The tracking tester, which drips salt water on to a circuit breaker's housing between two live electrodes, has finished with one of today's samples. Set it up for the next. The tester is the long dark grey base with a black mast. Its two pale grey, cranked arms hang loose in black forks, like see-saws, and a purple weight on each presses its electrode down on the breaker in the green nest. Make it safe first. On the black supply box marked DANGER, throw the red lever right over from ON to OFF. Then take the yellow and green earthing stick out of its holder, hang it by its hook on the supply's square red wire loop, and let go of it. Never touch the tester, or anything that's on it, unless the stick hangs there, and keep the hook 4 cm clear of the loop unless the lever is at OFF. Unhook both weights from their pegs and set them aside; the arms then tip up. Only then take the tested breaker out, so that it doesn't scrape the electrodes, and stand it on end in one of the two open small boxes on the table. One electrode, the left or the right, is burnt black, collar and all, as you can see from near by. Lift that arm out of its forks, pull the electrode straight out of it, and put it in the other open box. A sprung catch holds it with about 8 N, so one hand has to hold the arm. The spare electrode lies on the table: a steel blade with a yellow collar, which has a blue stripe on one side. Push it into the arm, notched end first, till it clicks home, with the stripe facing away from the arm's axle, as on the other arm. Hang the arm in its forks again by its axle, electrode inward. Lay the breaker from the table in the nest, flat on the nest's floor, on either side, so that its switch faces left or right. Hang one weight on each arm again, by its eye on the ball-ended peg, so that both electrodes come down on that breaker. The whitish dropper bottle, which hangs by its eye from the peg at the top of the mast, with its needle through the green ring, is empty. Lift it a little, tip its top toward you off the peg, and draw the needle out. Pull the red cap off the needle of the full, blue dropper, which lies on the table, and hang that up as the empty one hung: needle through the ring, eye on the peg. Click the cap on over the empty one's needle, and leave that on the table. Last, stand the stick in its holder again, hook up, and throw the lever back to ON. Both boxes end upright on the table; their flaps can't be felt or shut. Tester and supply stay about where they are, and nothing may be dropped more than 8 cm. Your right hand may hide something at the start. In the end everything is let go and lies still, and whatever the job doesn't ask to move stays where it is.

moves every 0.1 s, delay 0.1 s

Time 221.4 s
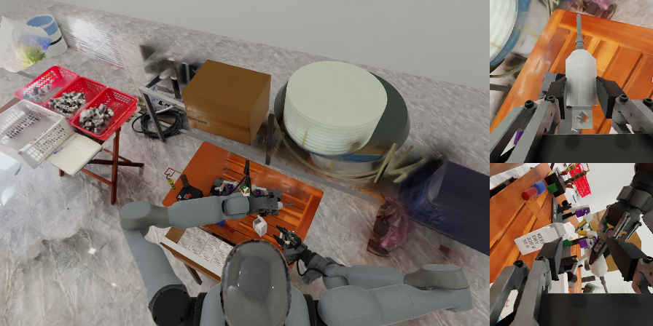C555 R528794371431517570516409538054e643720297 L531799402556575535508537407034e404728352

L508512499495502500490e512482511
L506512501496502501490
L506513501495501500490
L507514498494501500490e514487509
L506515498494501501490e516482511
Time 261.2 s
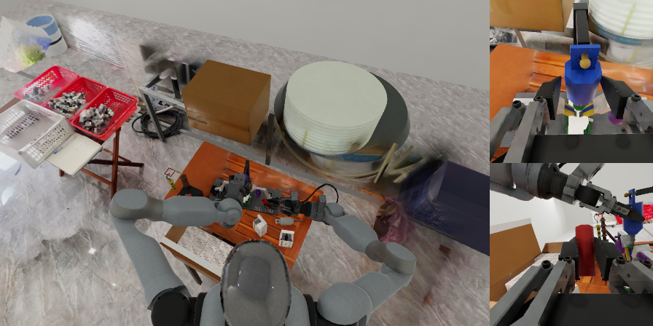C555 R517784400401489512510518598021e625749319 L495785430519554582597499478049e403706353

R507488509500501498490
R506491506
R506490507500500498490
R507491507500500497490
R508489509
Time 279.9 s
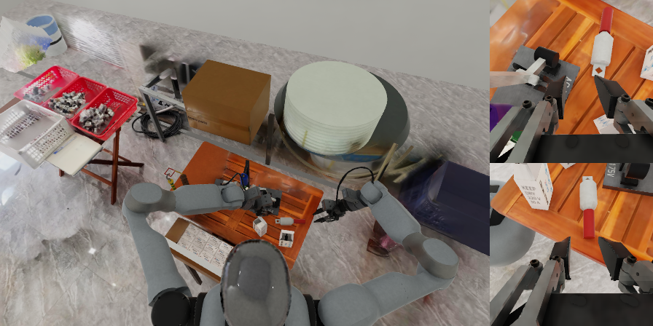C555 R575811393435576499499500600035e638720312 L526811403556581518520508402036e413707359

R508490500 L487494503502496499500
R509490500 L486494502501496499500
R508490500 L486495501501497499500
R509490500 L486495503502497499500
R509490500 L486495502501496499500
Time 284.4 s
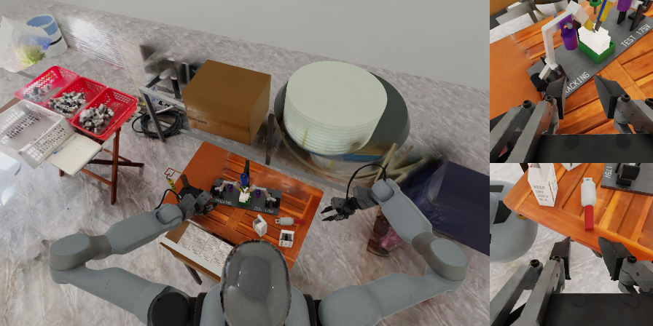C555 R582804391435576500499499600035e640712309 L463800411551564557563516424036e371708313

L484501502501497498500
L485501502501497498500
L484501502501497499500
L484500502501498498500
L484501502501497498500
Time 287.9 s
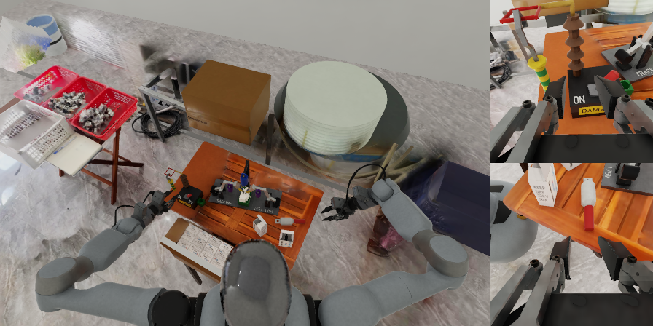C555 R582804391435576500499499600035e640709310 L413802422544542579586506449036e366713296

L488503503501498498500
L489502504501498498500
L490502503
L491501503500499499500
L492501503501498498500
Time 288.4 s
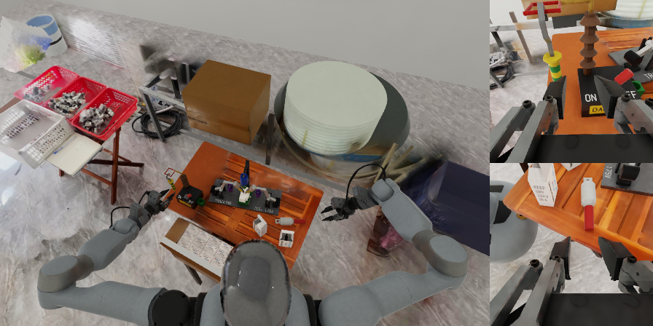C555 R582804391435576500499499600035e640709310 L407803424543539581588504452036e366713297

L493501503
Re499495502 L493501502
Re499494503 L493500502500499499500
L495500502
L495500502501499499500
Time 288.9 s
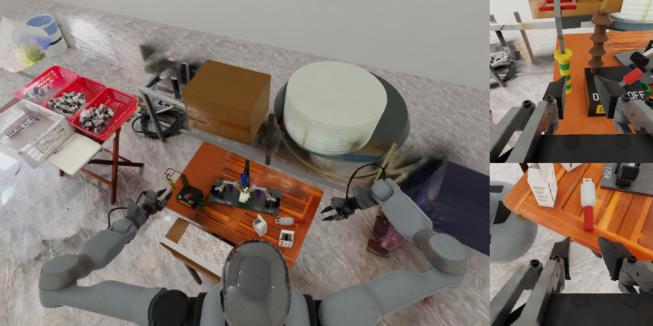C555 R582804391435576500499499600035e639708311 L404803425542538582589502454036e366714298

L495500503
L495501502501499499500
L495500502
L494500502500499499500
L494500503e501497506
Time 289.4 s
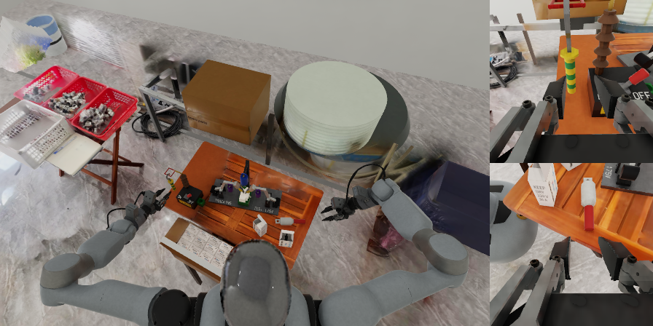C555 R582804391435576500499499600035e639708311 L402804426542536583589501455036e366714299

L495500503501499499500e501497506
L495499502
L496500501
L498500500
hold
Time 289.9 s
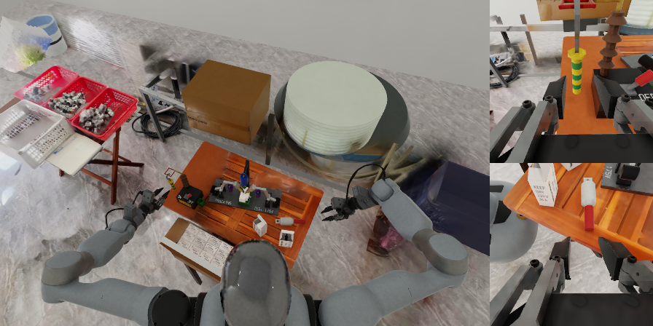C555 R582804391435576500499499600035e639708311 L400803427541535584590500456036e367714301

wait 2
L501501505
L503503510501499499500
L505503512
L503504510
L500501508
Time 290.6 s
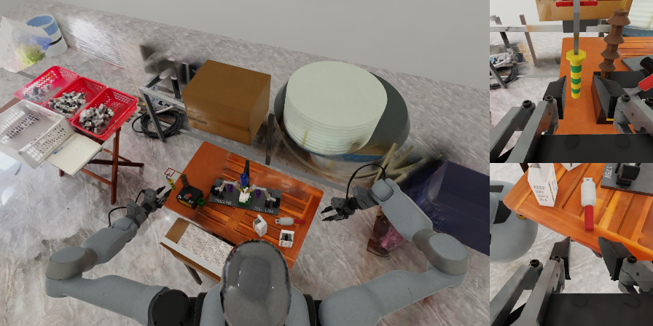C555 R582804391435576500499499600035e639708311 L402805430541534585590500456036e368714305

L500501507
L501502508
L502502509
L501501508
L500501507501499500500
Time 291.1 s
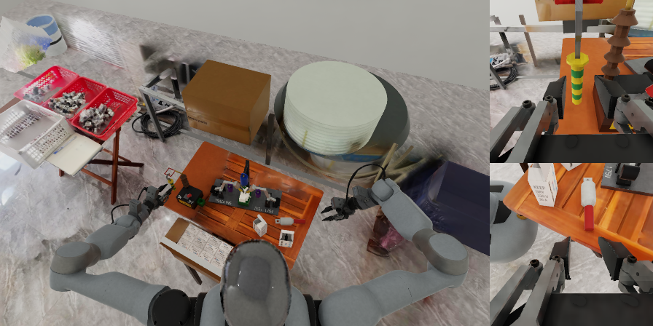C555 R582804391435576500499499600035e639708311 L403806434541534585590500456036e369715309

L500501506
L501501505
L500500505
L500500505
L500501506e504498509
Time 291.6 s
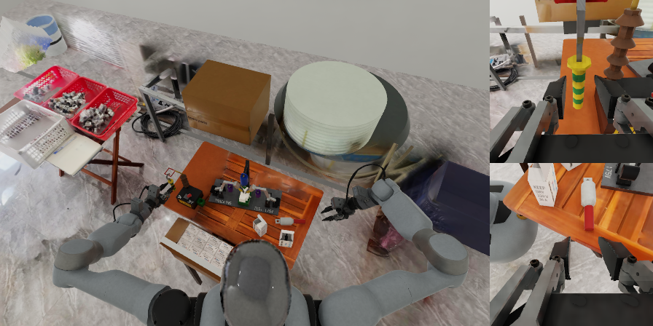C555 R582804391435576500499499600035e639708311 L404806436541534585590500457036e370716311

L501501506e504498510
L501501505
L500501505
L500501505
L501501504
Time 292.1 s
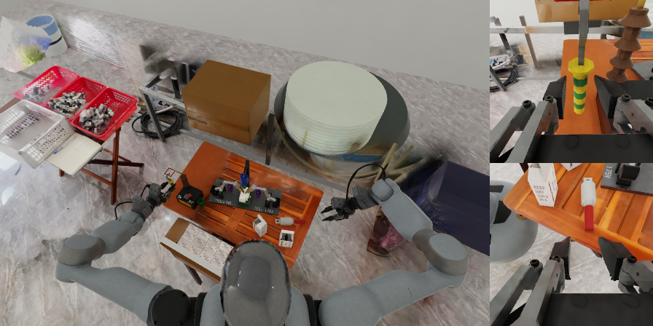C555 R582804391435576500499499600035e639708311 L405807438541533585590500457036e371715315

L500501504
L500501504
L499500503
L499499502
L499500501501499499463
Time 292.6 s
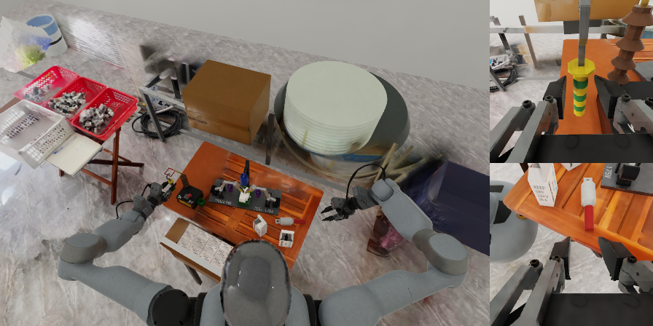C555 R582804391435576500499499600035e639708311 L405808440541534585590500457036e372716316

L499500501501499499463
L499501501500500500474
L499500501500500500485
L499500501500500500485
L500500501500500500485
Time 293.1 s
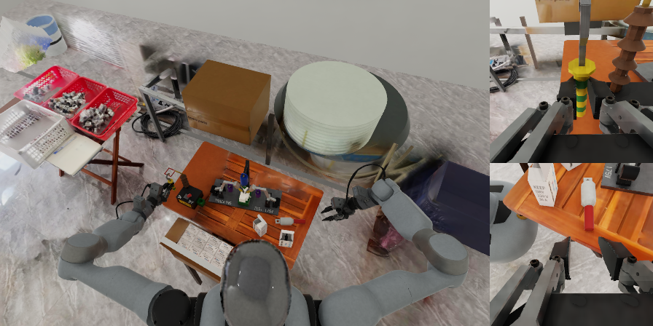C555 R582804391435576500499499600035e639708311 L405808440540533585590500457016e372716316

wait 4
L499491499499500501490
L498483497498501501490
L496484493
L494493488
L494501484
L495500488
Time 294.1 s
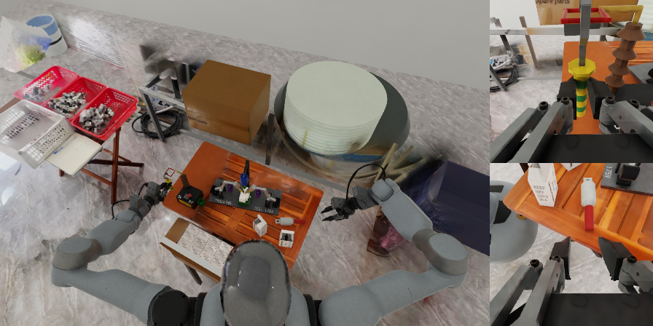C555 R582804391435576500499499600035e639708311 L403803437541535585590500457016e370713311

L498498488
L500496486
L500497485
L501497485
L501497485
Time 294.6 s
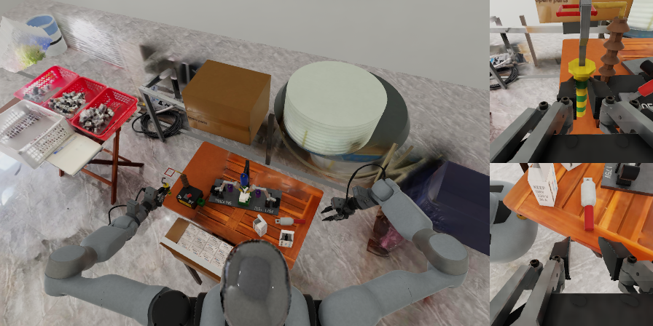C555 R582804391435576500499499600035e639708311 L402803430541535584590500456016e368713305

L500497485
L500498491
L506499494
L511499494
L514499492
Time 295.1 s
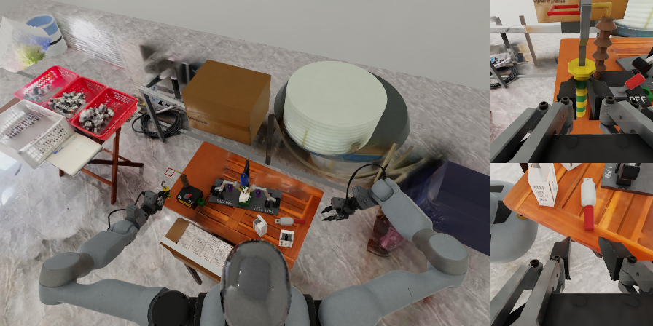C555 R582804391435576500499499600035e639708311 L404802425541535584590500456016e366712300

L513499493
L514498493
L514498493
L514499492
L509499494
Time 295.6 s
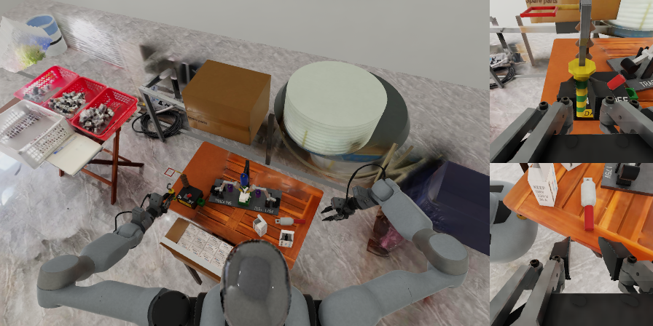C555 R582804391435576500499499600035e639708311 L410802422541535584590500456016e366712298

L509499494
L510499494
L513499493
L513499493
L513499493
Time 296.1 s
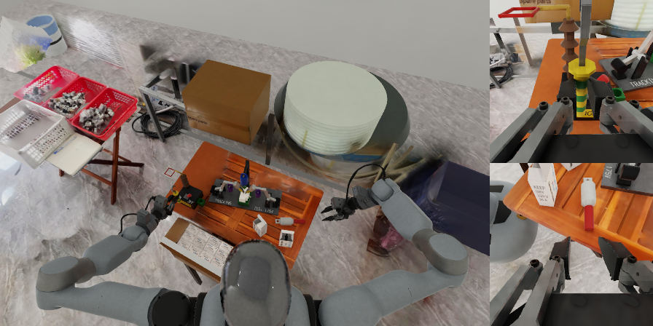C555 R582804391435576500499499600035e639708311 L416802419541535584590500456016e366712297

L514499492
L514499492
L509499494
L509499495
L510500494
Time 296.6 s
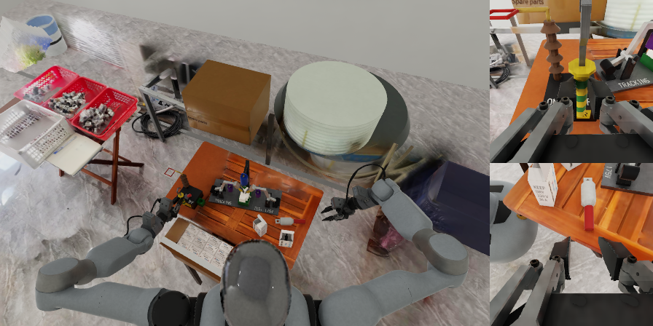C555 R582804391435576500499499600035e639708311 L422801416541534584590500456016e366712296

L514500493
L515501493
L516500493
L516500492
L516500492
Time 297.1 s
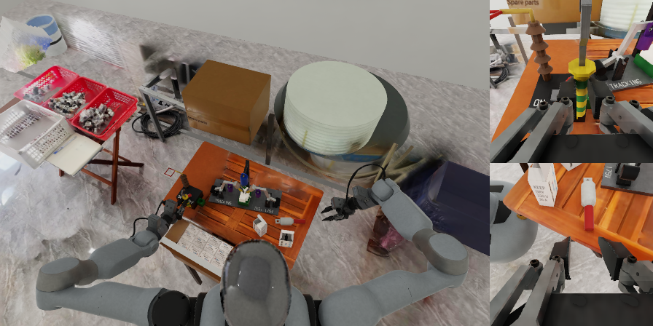C555 R582804391435576500499499600035e639708311 L428801414541534585590500457016e366712297

L511501495
L509501502
L508503508
L509503510
L507502509
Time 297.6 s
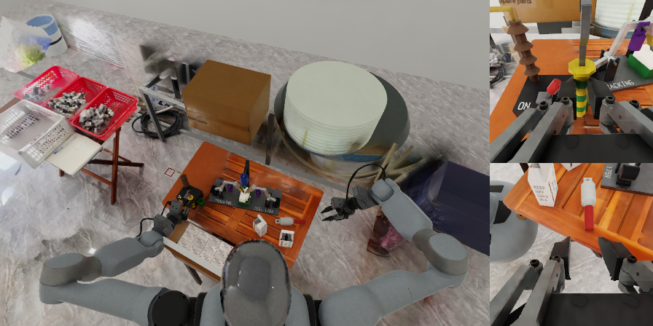C555 R582804391435576500499499600035e639708311 L434802414541535584590500456016e367712301

L506502508
L505501508
L505501508
L504501507
L503501506
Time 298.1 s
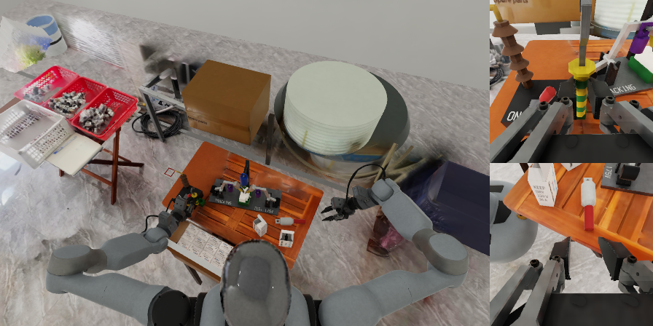C555 R582804391435576500499499600035e639708311 L438804418541535584590500456016e369713307

L501500504
L500500504
L501501505
L501502505
L500502505
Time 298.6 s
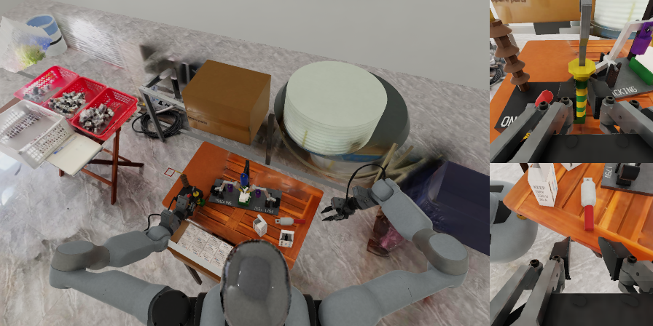C555 R582804391435576500499499600035e639708311 L439805420541535584590500456016e370713311

L500502505
L500501505
L501501505
L500502505
L500501505
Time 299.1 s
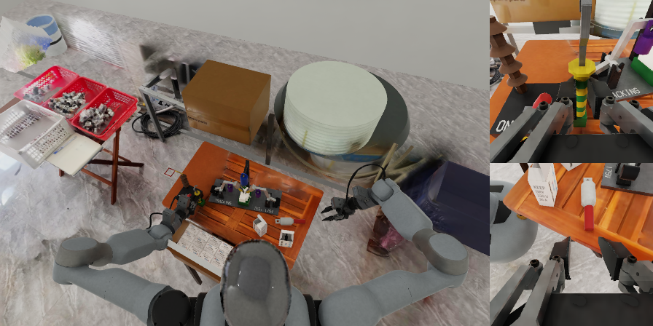C555 R582804391435576500499499600035e639708311 L440806422541535584590500456016e371714313

L500501505
L501501505
L501501504
L499501503
L499500502
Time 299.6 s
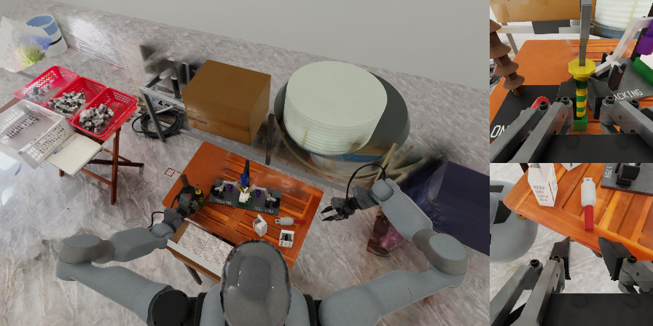C555 R582804391435576500499499600035e639708311 L441807424541535584590500456016e372714316

L499499502
L499499501
L499499501
L499499501
L499499501
L498499501
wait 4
L500501500
L500503501500501500490
L499504501
L500504500
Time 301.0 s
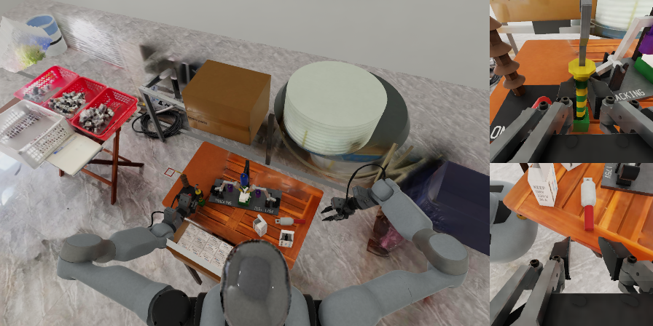C555 R582804391435576500499499600035e639708311 L440808425541534584590500456016e372715317

L501505499
L501506499
L500505500
L500505500
L500505500
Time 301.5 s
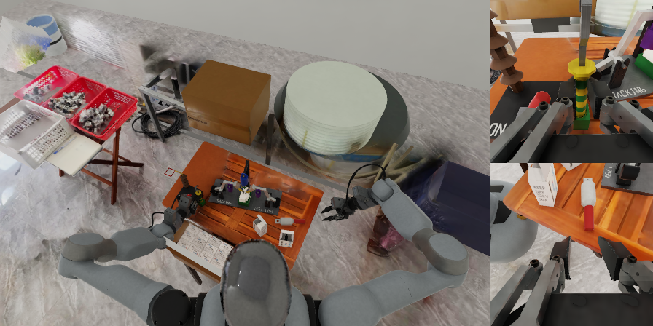C555 R582804391435576500499499600035e639708311 L441810424542534584590500456016e373716318

L500505500
L500504501
L500504501
L500505500
L500505500
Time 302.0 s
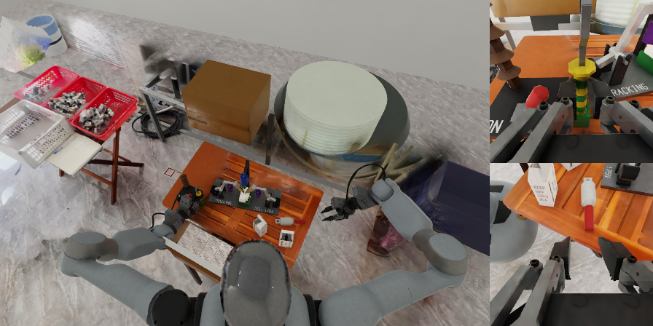C555 R582804391435576500499499600035e639708311 L441812424542535584590500456016e373717319

L500504500
L500504500
L500505500
L500506501
L500505501
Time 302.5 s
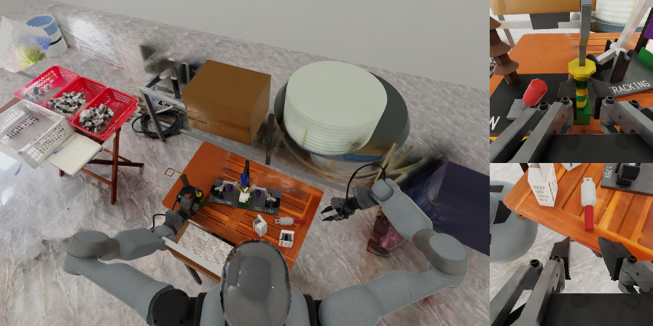C555 R582804391435576500499499600035e639708311 L441814424542534584590500456016e374718320

hold
hold
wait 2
L500499500500500500515
L500499500500500500515
L500499500500500500513
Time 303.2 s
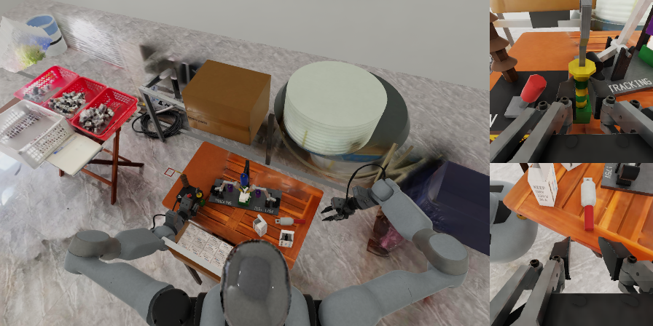C555 R582804391435576500499499600035e639708311 L441815424542535584590500456021e375718321

hold
hold
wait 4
L497499495499500501500
L495497490
L495496490498500500500
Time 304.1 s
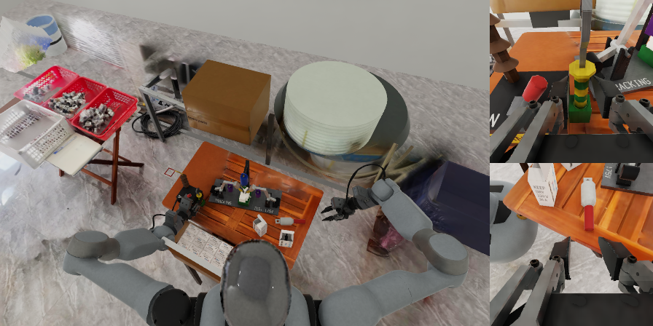C555 R582804391435576500499499600035e639708311 L440815423542535584590500456029e374717320

L496497489
L495495489498500501500
L496497489
L495496498499501500500
L491498504498501501500
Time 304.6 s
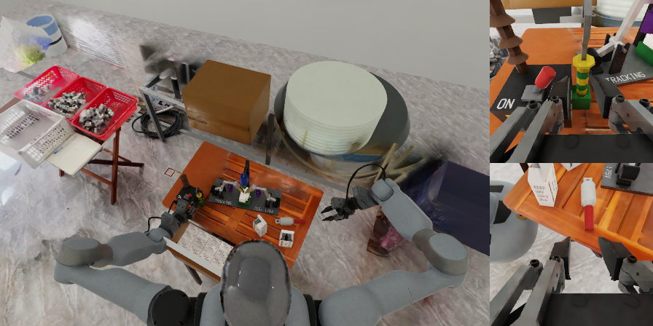C555 R582804391435576500499499600035e639708311 L437813419541538583590500456029e371715313

L487499507
L488498507498500501500
L488498507
L487496509499499501500
L484495511
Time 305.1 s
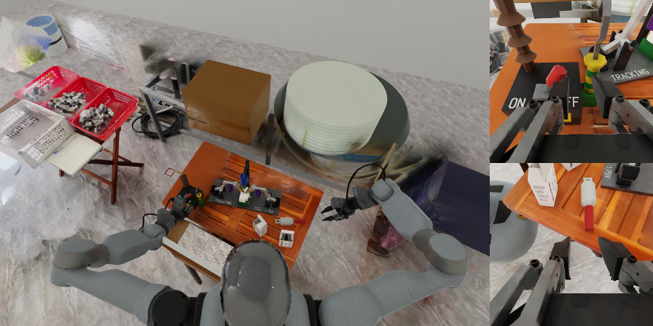C555 R582804391435576500499499600035e639708311 L433813420542543580589499455029e370713311

L484493512
L485494511
L486494511
L485494510
L487495509
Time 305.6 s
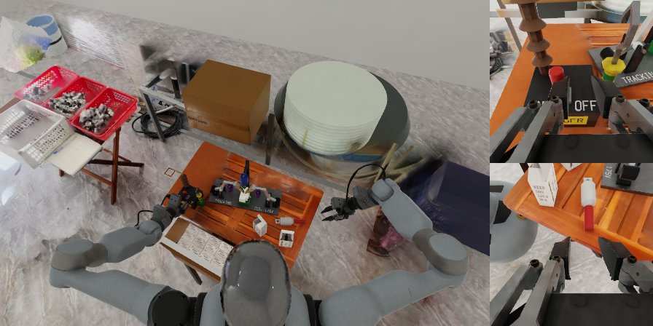C555 R582804391435576500499499600035e639708311 L428811424541543580589499455029e370713311

L487496508
L489497507
L488497507
L487497507
L490499505
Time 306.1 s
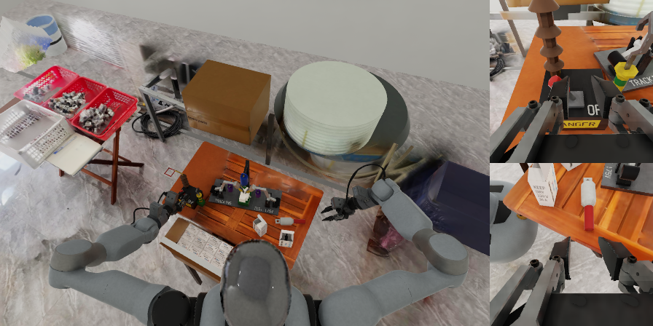C555 R582804391435576500499499600035e639708311 L425810426541543580589499455029e369712310

L493500503
L497498497
L500495492
L501497493
L498490483499501500530
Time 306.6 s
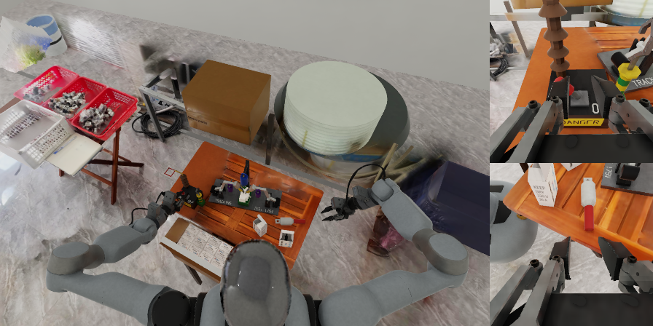C555 R582804391435576500499499600035e639708311 L423808425540543581590500456029e369712308

L489482473500501500530
L486478467500500499522
L490478466500500499506
L497484481
L503494495
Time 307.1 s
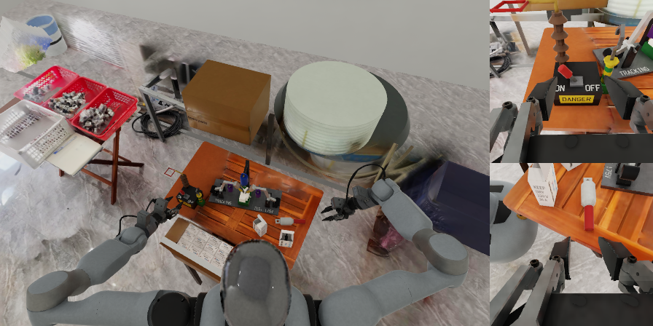C555 R582804391435576500499499600035e639708311 L417800412540543581590500456059e364712286

L505498501
L502499500
hold
hold
hold
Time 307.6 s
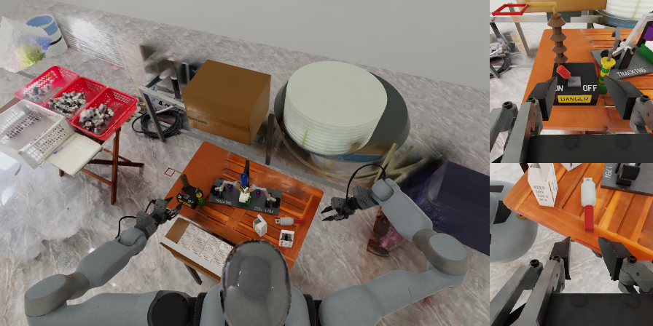C555 R582804391435576500499499600035e639708311 L417799411540543581590499456059e364713283

hold
hold
hold
hold
hold
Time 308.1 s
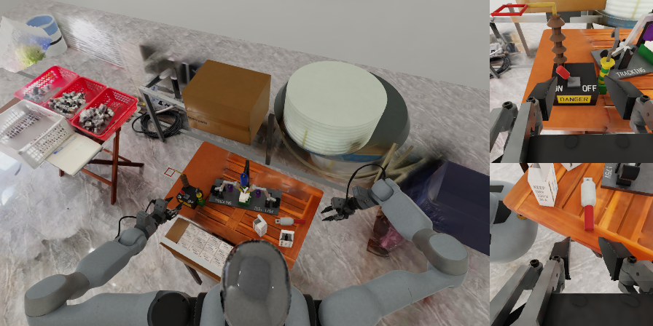C555 R582804391435576500499499600035e639708311 L417799411540543581590499456059e364713283

hold
hold
hold
hold
hold
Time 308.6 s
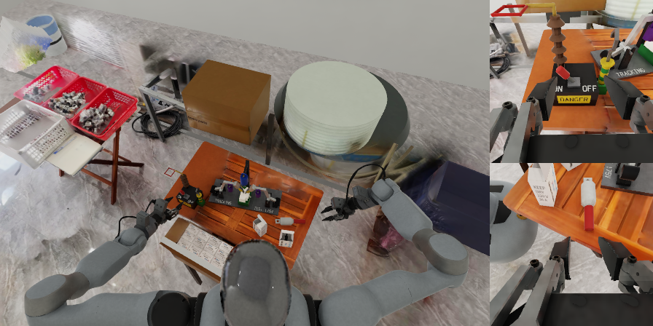C555 R582804391435576500499499600035e639708311 L418799411540543581590499456059e364713283

done
